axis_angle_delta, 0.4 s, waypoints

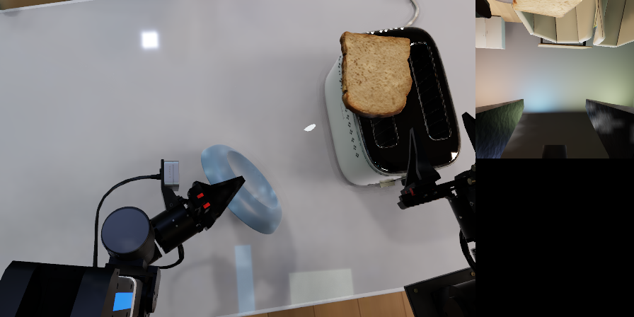R 252 -278 359, 99 -6 -15, 6 100 -4, 70. L 280 -1 222, 25 -94 -23, -8 22 -97, 72. Camera 223 12 839, 16 -6 -99, -33 -94 0

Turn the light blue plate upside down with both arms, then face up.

right position: 0.0 0.0 0.5; rotation: 0.48 -0.82 0.32 0.9; gripper: 6.9
left position: 0.1 0.0 0.1; rotation: 0.05 -0.97 0.22 0.1; gripper: 6.8
